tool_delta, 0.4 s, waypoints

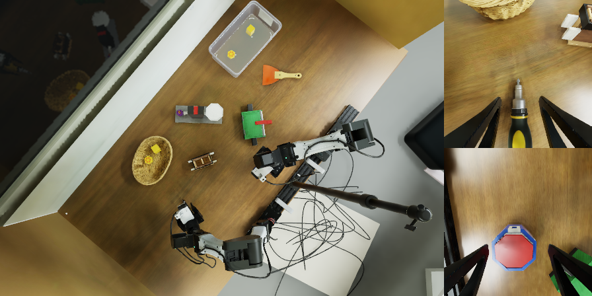R 187 1342 2, -22 95 -21, -73 -2 69, 84. L -159 1386 -193, -32 73 60, 87 -3 49, 54. Camera 1424, 0 100 6, 100 0 0

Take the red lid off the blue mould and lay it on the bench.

R491495513502494501499 L529499463501502502501
